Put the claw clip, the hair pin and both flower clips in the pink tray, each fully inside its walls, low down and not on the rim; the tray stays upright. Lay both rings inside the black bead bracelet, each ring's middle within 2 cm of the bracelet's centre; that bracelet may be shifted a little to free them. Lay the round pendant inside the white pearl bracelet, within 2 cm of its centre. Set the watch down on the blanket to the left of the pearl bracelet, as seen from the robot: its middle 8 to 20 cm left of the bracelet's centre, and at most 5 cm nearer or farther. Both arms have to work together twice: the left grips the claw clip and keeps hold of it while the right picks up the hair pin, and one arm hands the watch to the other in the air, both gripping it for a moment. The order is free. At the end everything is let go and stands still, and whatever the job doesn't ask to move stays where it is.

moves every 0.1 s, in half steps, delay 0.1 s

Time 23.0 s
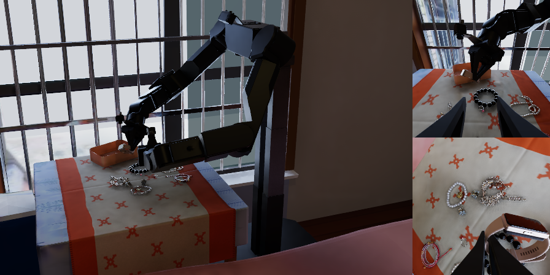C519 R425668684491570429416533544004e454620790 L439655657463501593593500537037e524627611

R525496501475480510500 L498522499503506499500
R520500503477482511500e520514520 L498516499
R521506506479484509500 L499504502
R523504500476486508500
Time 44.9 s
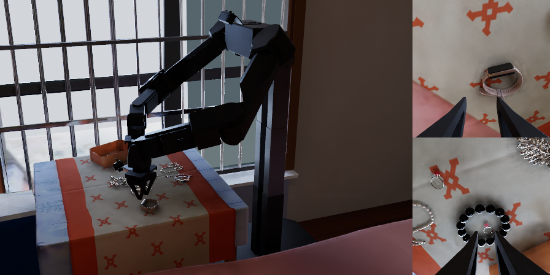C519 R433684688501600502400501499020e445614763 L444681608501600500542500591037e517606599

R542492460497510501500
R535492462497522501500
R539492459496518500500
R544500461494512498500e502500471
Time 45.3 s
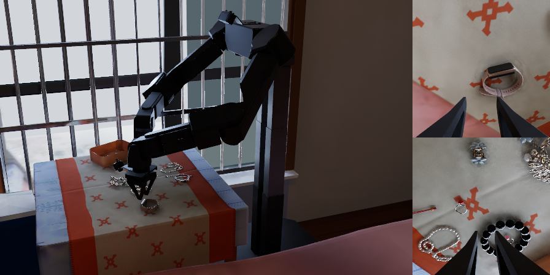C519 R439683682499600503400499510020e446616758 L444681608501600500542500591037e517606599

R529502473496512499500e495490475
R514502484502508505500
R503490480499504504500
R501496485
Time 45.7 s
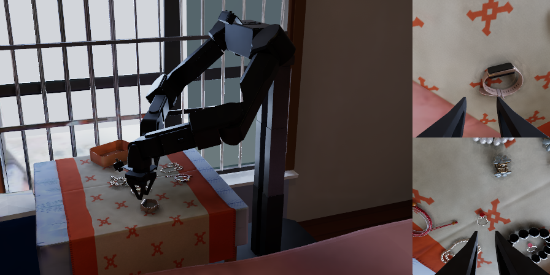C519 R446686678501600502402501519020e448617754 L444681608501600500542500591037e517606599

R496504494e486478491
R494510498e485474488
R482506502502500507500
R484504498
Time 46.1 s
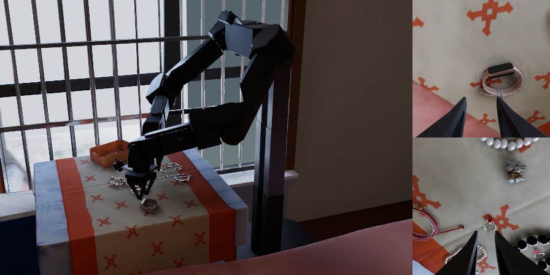C519 R447688677501600502402501518020e447615752 L444681608501600500542500591037e517606599

R491506497
R493502495e493486491
R494500498e492486493
R488492498
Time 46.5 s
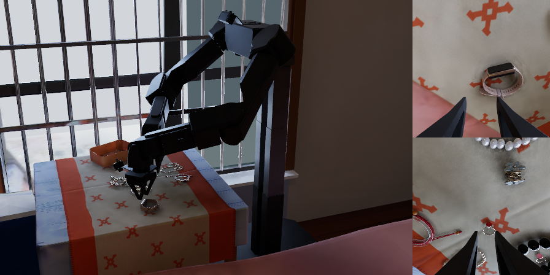C519 R447690678502600502402502518020e447615751 L444681608501600500542500591037e517606599

R485488494
R487490495
R487490495
R491492497
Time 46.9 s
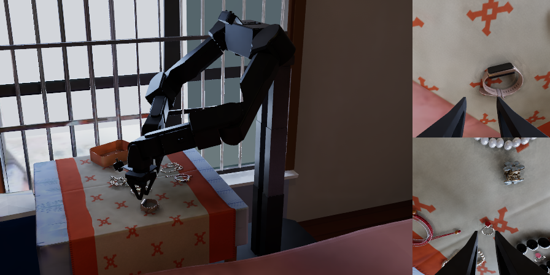C519 R446689677501600502402501518020e446614751 L444681608501600500542500591037e517606599

R496496499
hold
hold
R501508498498496499500
R501514496500494500500
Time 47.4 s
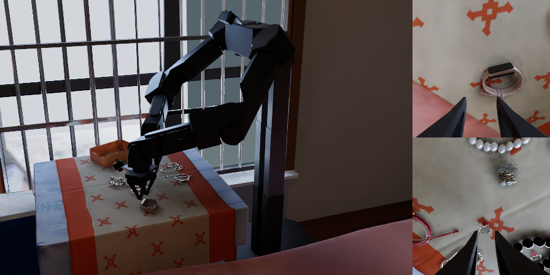C519 R446689677500600501402500518020e446614750 L444681608501600500542500591037e517606599

R500522500
R501522498
R502518501
R502514505e498494495
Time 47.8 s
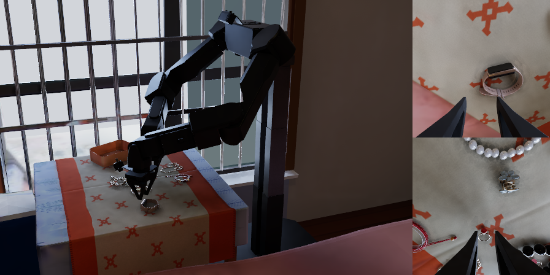C519 R445691676500600501401500517020e446613749 L444681608501600500542500591037e517606599

R505510504e496492494
R501504503
R496498499
hold
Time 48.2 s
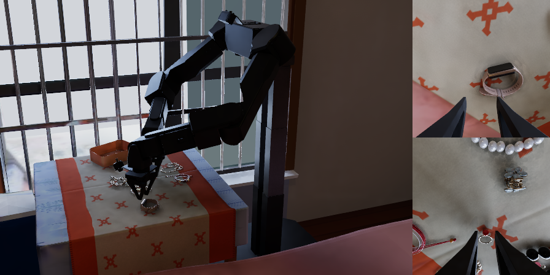C519 R446693676500600502401500516020e446613748 L444681608501600500542500591037e517606599

hold
R500506500
R501512498
R502516501
R503518503
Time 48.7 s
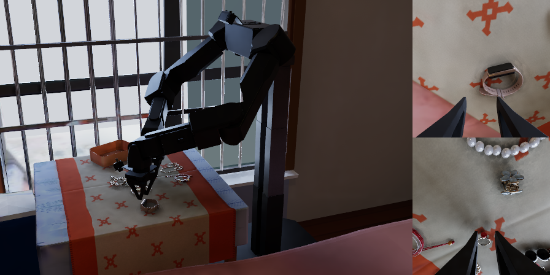C519 R445693676500600501401499517020e446613747 L444681608501600500542500591037e517606599

R507516505501500498495
R507512505501500498495
R507508505501498498492
R509508505501498498493
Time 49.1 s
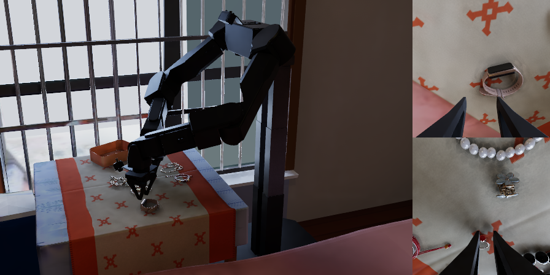C519 R444694676499600501401499517014e446613747 L444681608501600500542500591037e517606599

R507508505501500498494
R507508505501500498495
R507508505503500499495
R507508505501500498495
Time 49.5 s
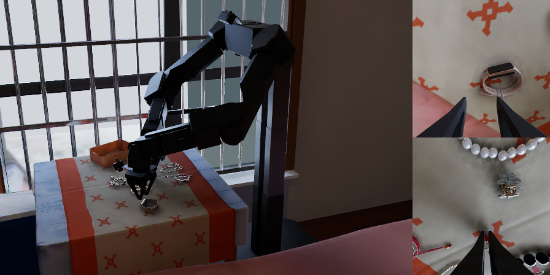C519 R444694676499600500401499516005e446613747 L444681608501600500542500591037e517606599

R506508502500500500495
R505508504503500499495
R507508505501500498506
R505508504
R505506504
R505506504
R505506504
R505508504
R505506504
R505506504
R500490506
R495474507
R493450508500496500500
R479430511
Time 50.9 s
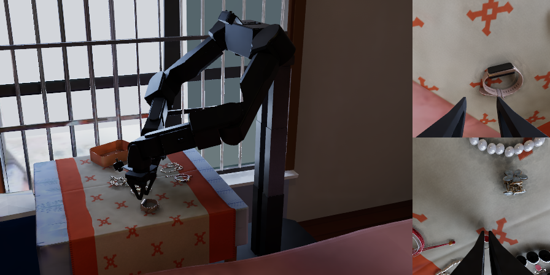C519 R446693677501600502401501515005e446612748 L444681608501600500542500591037e517606599

R458440527495490502500
R439456539492484504500
R432474558496486505500e468450552
R449480539498494506500e476458530
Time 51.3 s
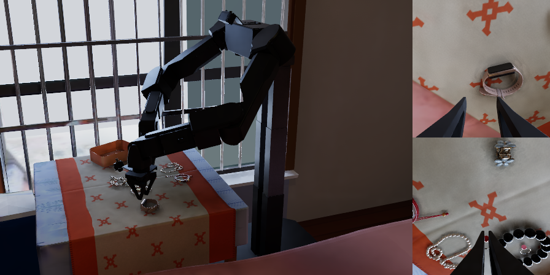C519 R442688685503600502400503507005e442608755 L444681608501600500542500591037e517606599

R451476533500490506500
R458480533497484503500
R451482541498488506500
R451482535500496506500
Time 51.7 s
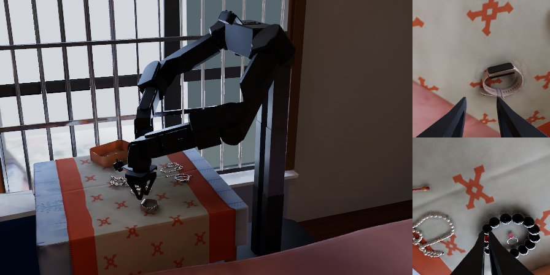C519 R436688694503600501400503496005e439603762 L444681608501600500542500591037e517606599

R465494513500498506500
R474504501
R476510502
R482506496
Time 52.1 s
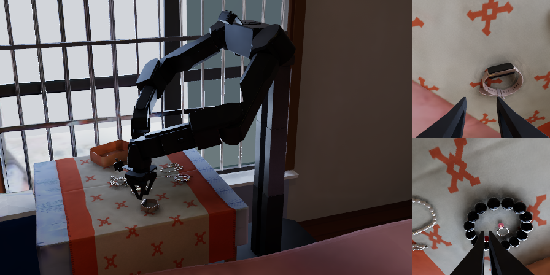C519 R432690697501600501400501496005e439602764 L444681608501600500542500591037e517606599

R488498493
R493494491
R494494493
R494492493
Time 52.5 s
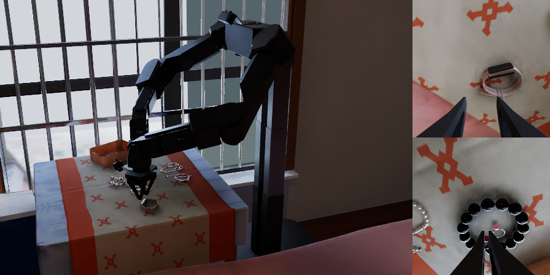C519 R431690697501600502400501496005e439602763 L444681608501600500542500591037e517606599

R494492493
R495492492
R494500493
R494506493
R494508498
R497512501
R501516503
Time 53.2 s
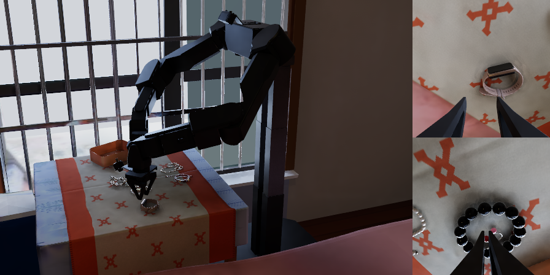C519 R430691696500600501400500496005e439603763 L444681608501600500542500591037e517606599

R501518503
R501512503500500500514
R499504502500500500509
hold
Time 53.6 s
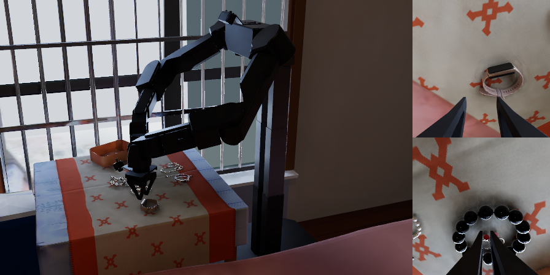C519 R430693696500600501400500495012e439604762 L444681608501600500542500591037e517606599

hold
hold
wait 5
R493486502
R488472504
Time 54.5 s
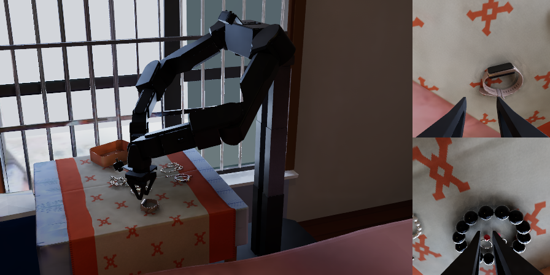C519 R431693696500600501400500495015e439603762 L444681608501600500542500591037e517606599

R488448498
R489428496
R491430460492502504521
R500446430489502502521
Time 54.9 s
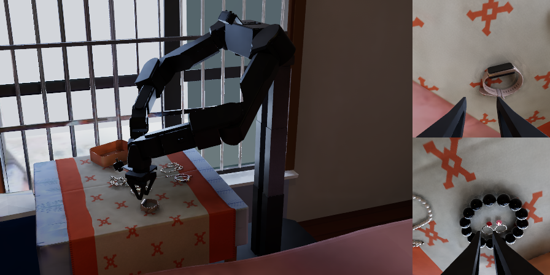C519 R430686697501600502400501496023e438601763 L444681608501600500542500591037e517606599

R508468439491500501512
R509476431491502501500
R504482427490504503500
R504486420489504502500
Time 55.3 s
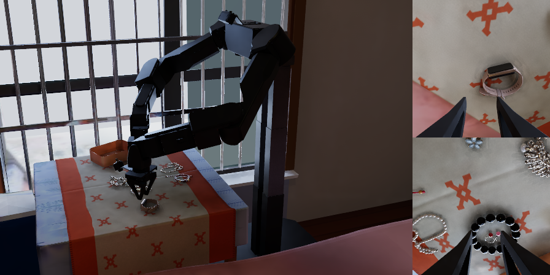C519 R433683685501600497400501497034e438601757 L444681608501600500542500591037e517606599

R509488418489504500500
R504490425491506501500
R502492430491506501500
R501492456494504500500e510512472
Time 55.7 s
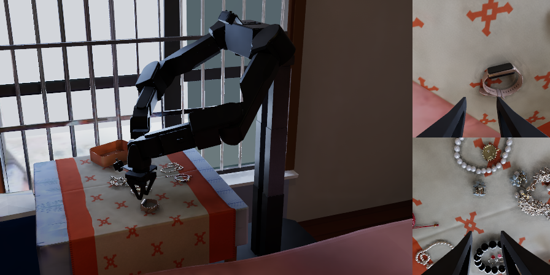C519 R436682670500600491400500499034e440602747 L444681608501600500542500591037e517606599

R499500468e512514479
R503508469496504500500
R507510464
R510504467496502499500
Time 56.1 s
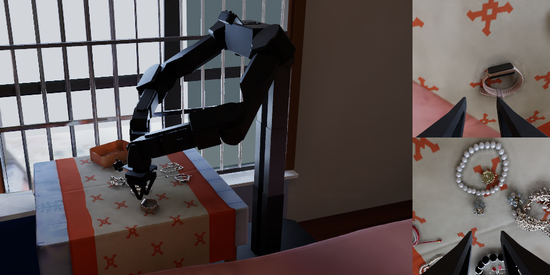C519 R436682665500599489400500500034e442604743 L444681608501600500542500591037e517606599

R501502481
R498508493
R499512497
R501516496
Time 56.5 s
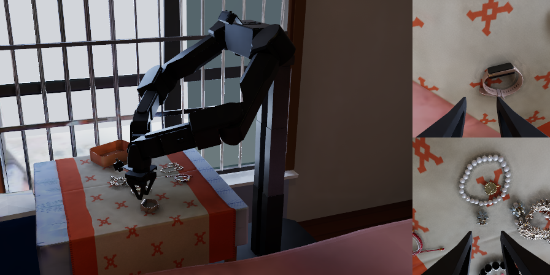C519 R436684663500599488400500502034e443605740 L444681608501600500542500591037e517606599

R502516494
R502514494
R501512496
R503508497
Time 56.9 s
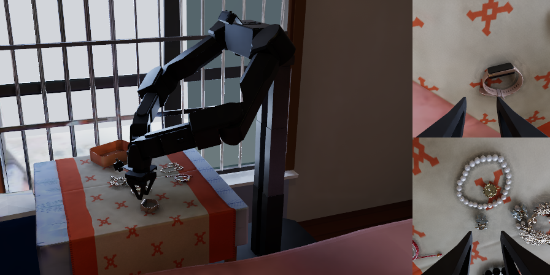C519 R436686662500599487400500502034e444606739 L444681608501600500542500591037e517606599

R503504497
R503502497
R503502497
R503502497
R503502497
R503502497
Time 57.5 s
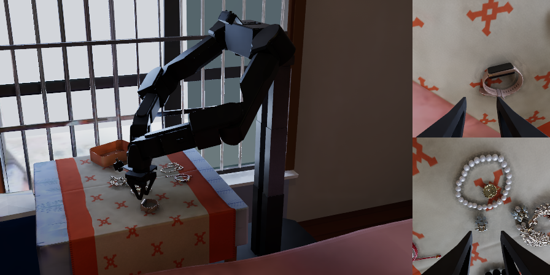C519 R436687662500599487400500502034e444606739 L444681608501600500542500591037e517606599

hold
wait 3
R504512501500498500500
R507520503500496500500
R509520503
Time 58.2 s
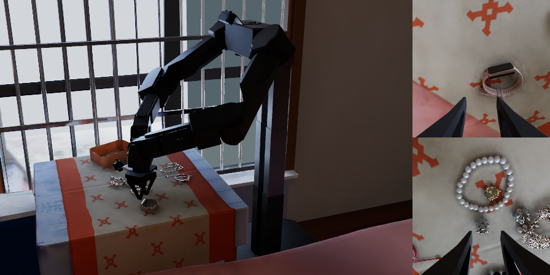C519 R437688661500599487400500501034e445606738 L444681608501600500542500591037e517606599

R504508501
hold
R496498499
R496498499
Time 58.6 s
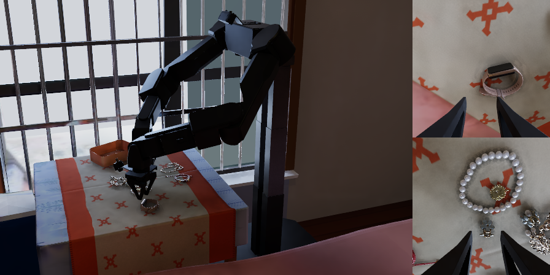C519 R438690662500599488400500500034e446607738 L444681608501600500542500591037e517606599

R498504499
R498510499
R500514500
R501518503
R501520503
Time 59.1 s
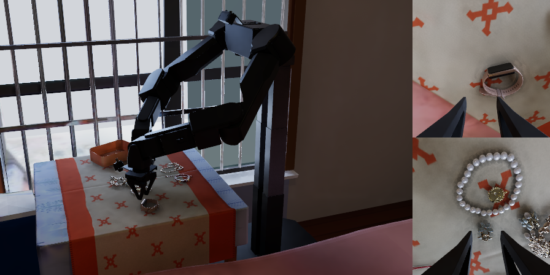C519 R437692661500599487400500500034e446608737 L444681608501600500542500591037e517606599

R501520503
R501512503500500500495
R501506503500500500495
R501502503500500500492
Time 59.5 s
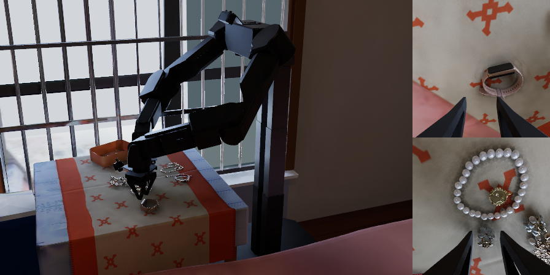C519 R437694662500599487400500500031e447608736 L444681608501600500542500591037e517606599

R501502503500500500492
R501502503500500500492
R501502503501500498492
R501502503501500498492
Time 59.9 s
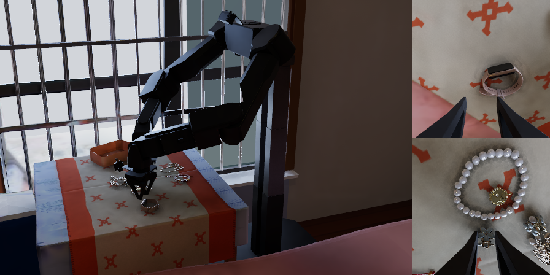C519 R437694662500599487400500500018e447609736 L444681608501600500542500591037e517606599

R499502502500500500492
R499502502500500500492
R499502502500500500495
R500502500500500500495
